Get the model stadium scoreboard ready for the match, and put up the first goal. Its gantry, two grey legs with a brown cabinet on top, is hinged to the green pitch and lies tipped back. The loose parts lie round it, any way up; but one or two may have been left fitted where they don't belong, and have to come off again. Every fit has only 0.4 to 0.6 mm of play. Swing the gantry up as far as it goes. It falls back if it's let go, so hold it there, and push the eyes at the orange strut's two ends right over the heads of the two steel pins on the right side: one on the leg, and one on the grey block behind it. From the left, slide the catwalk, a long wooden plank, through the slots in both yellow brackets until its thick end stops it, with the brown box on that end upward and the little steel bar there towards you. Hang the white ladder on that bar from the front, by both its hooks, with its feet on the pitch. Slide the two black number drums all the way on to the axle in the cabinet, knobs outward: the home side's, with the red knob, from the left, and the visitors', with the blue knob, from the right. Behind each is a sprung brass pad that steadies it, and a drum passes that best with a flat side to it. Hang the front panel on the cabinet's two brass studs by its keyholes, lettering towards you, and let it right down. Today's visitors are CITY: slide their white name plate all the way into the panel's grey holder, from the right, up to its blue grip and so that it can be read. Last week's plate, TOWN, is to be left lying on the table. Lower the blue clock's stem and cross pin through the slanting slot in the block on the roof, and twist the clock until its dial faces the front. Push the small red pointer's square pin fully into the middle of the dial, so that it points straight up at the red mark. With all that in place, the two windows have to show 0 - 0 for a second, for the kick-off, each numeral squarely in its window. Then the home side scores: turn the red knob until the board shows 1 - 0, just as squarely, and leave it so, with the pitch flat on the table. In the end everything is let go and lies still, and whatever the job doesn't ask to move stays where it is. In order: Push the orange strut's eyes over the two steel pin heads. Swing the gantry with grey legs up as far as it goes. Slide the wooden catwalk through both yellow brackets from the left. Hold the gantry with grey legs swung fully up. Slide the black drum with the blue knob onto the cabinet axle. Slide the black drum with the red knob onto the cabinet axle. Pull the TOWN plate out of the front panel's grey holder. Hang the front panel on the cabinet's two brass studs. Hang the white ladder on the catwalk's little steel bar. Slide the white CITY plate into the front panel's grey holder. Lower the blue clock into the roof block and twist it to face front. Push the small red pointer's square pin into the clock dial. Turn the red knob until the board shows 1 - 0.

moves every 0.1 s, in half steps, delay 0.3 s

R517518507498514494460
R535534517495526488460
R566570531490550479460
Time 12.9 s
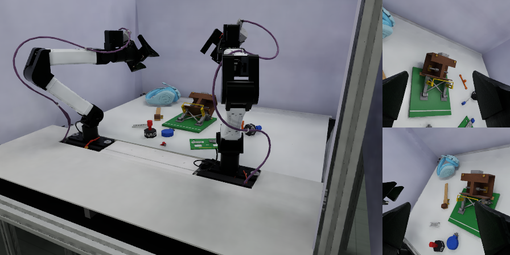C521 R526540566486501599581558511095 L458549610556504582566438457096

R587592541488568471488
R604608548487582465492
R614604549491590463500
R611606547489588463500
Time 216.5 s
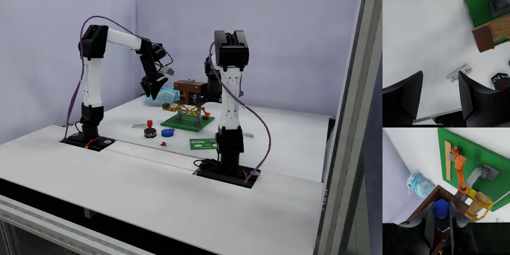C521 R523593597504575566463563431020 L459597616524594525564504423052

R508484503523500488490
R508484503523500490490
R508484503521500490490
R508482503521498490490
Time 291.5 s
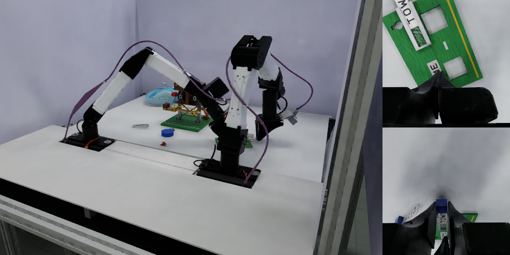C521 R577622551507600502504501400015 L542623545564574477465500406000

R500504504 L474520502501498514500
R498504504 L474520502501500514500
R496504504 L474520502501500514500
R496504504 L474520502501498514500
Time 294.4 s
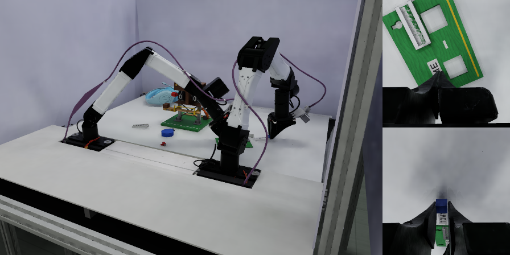C521 R591621554510599506503506400016 L542623545563574477465501406000

R473508482491496509500 L476518498499500512500
R475508482491498509500 L476518498499500512500
R475508482491498509500 L476518498499500512500
R475508484491498509500 L476518500499500512500
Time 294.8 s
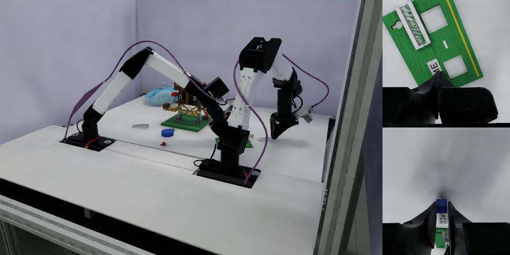C521 R593621554510599506504506400016 L542623545563574477465501406000

R477508484491498507500 L476518498499500512500
R481508488493498507500 L476520498499500512500
R487506491 L476518500499500512500
R490504495 L476518498499500512500
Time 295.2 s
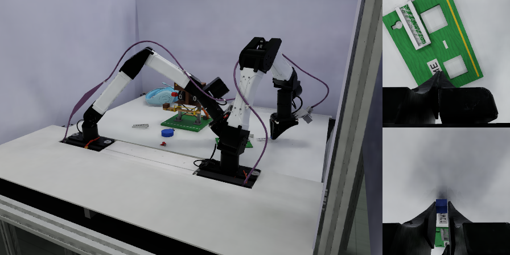C521 R592621553509600505504504400016 L542623545563574477465501406000

R494504498 L476518498499500512500
R496502500 L476518498499500512500
R496502500 L476518498499500512500
L476520500499500512500
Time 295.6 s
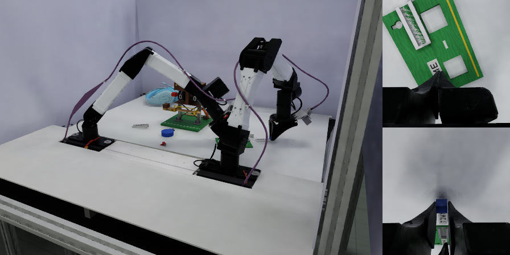C521 R591622552506600502504502400016 L542623545563574477465501406000

L476518500499500512500
L476518498499500512500
L476518498499500512500
L476518498499500512500
L476518498499500512500
L476518498499500512500
L476520498499500512500
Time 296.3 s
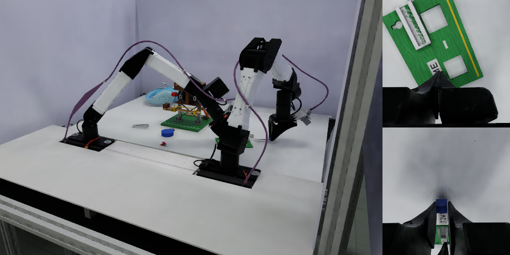C521 R590622552506600502504502400016 L542623545563574477465501406000

R502502502502500498490 L478512498499500512490
R502504502 L482506499499500512500
R502506502 L486500499499500512500
R506504506 L488494499499500512500
R507502509 L490480499499500512500
R507500509 L490466499499500508500
R506500506502500498517 L490448499500500506500
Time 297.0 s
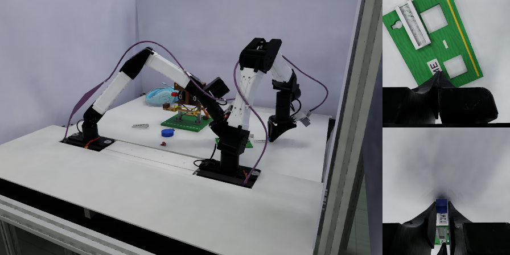C521 R589623551505600501504501400016 L542623545562575477465500406000

R506500506502500498517 L494428498
R502482502500502500515 L478406500498502494540
R500466500 L464388503499504488540
R490450499498506502527 L431358515504506476540
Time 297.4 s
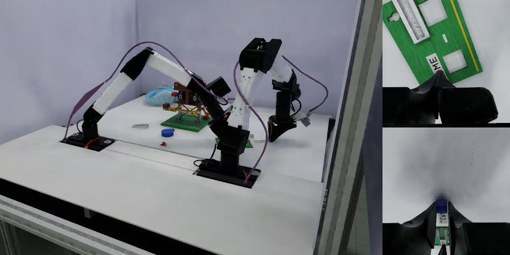C521 R590623551506600502504502400023 L539623546557580479466499406000

R480436502500508504527 L407330529509506467540
R438424501500514506520 L405302539512508455540
R396416496497520508500 L422276542513510441536
R362410493499516508500 L430276545517512435513
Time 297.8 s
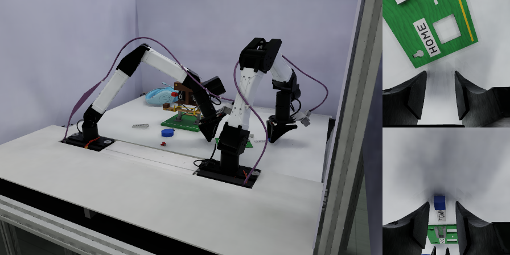C521 R589622551504600500504500400047 L524623548546587481467496406047

R343418485497510510500 L422298548519512439507
R368436496504506506500 L411322555523514444500
R399452508508502503500 L405334561526514446500
R441488505506506500500 L402348572532516446500
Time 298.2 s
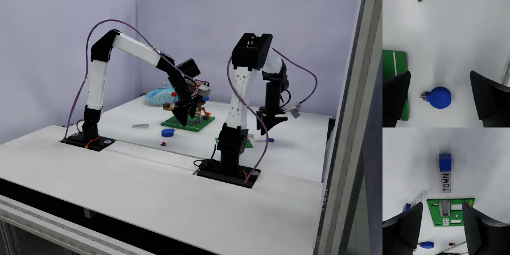C521 R575613552502600501503501400058 L502604556552584486466505406089

R468518497502508502500 L401354578536520447500
R485536485496510504500 L412376591542522449500
R491540481494510504500 L422396598548524452500
R497524490496508502500 L450426596552528454500
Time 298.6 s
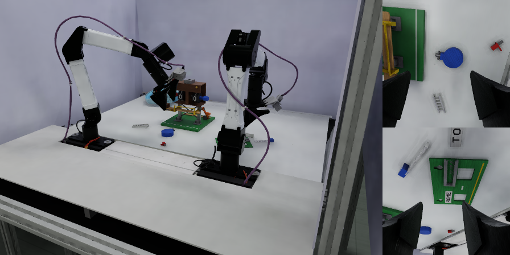C521 R558607554500600504508503400058 L481590568560580496467520408089

R500514496498508500500 L474442594556530456500
R504506500500508500500 L510446571551532458500
R506502500500508500500 L540436557550530456500
R504502498500508500500 L559416535542528455500
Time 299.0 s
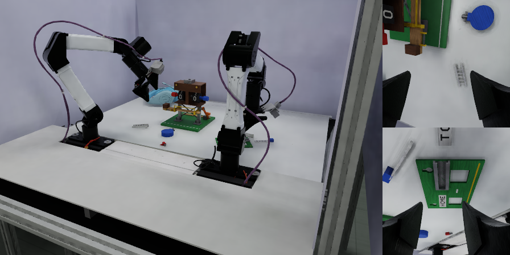C521 R556612551499600500507500400058 L462587586565575508469536412089

R502500498498506500500 L562406523536522455500
L559402519529518458500
L553406514525514460500
L549410512523514462500
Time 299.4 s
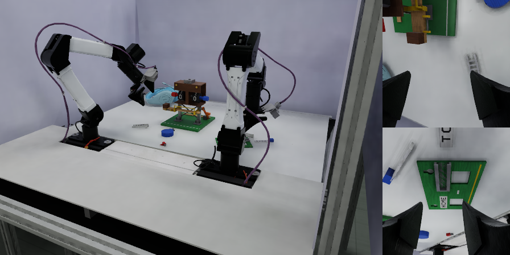C521 R556613551499600501506501400058 L458592592567574510463544418089

L547410510521512462500
L545414512521512464500
L537422511518508469500
L531440513516506477500
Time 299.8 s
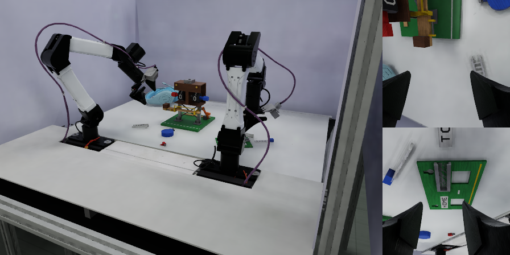C521 R556613551499600501504501400058 L460591593570571510463548421089

L523458514511502485500
L513476511507500491500
L506490506
hold
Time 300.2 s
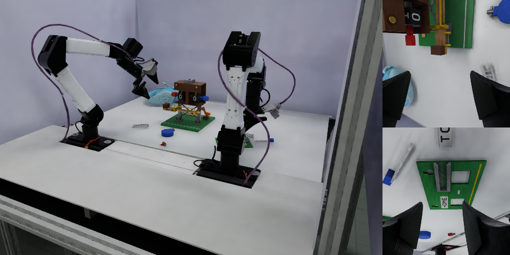C521 R556613551499600501504501400058 L464583593578561511466557425089

hold
L498504500
L498504500
L498504502
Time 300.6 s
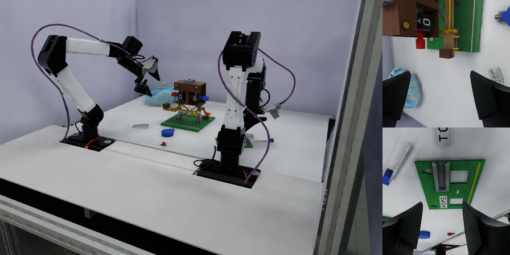C521 R556613551499600500504500400058 L466580594580558512467560427089

L498504502
L498504500
L498504500
L498504500
L498504500
R506514502502502500500 L498504500
R510528503 L498504500
R510542503
R506552500502502498500
R500550498
R500542498
R502532502
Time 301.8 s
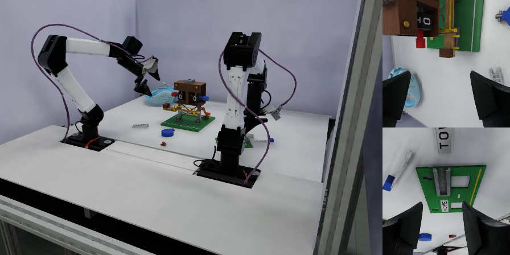C521 R558616551499600500502500400058 L466580595580558513468560427089

R500528502
R498522498
R498518496
R496514494
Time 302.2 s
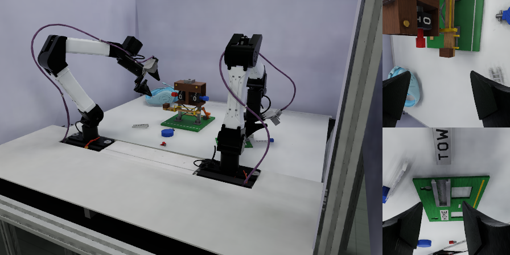C521 R558620551499600500502500400058 L465580595580559513468560427089

R496514494
R496514494
R497514492
R496512494
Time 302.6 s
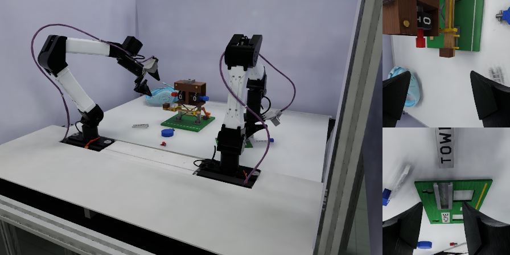C521 R558621552500600501502501400058 L465580595580559513468560427089

R498506498
hold
hold
hold
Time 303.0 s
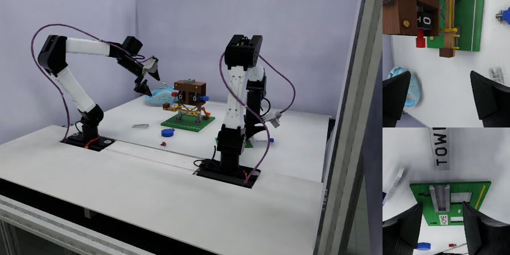C521 R558623551499600500502500400058 L465580595580559513468560427089

R500500502502500500460
R500500502502500500460
R498500500500500500461
R498502496498500502486
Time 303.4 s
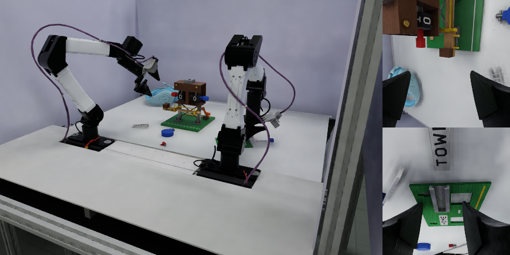C521 R558623551500600501502501400053 L465580595580559513468560427089

R498502496498500502486
R498502496498500500486
R498484498500502500490
R496466500502504500490
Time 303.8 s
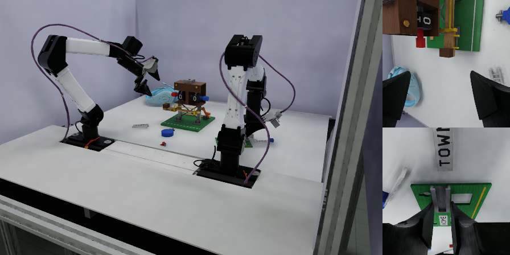C521 R558623551500600502502502400024 L465580595580559513468560427089

R486444501516508497490
R476424504531514494490
R465406509547520492490
R457404515555524490490
R454412526559526491490
R455420531559526491490
R459422537561526489490
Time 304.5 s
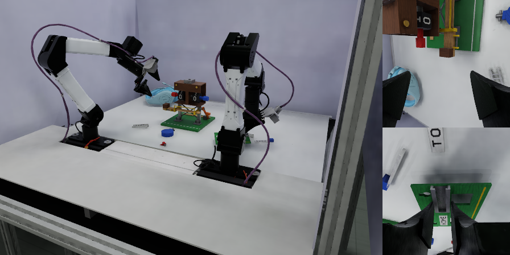C521 R555614549504599512497513401024 L465580595580559513468560427089

R465420541561528487490
R470416548565530485490
R472412552567532485490
R471408558571532486490
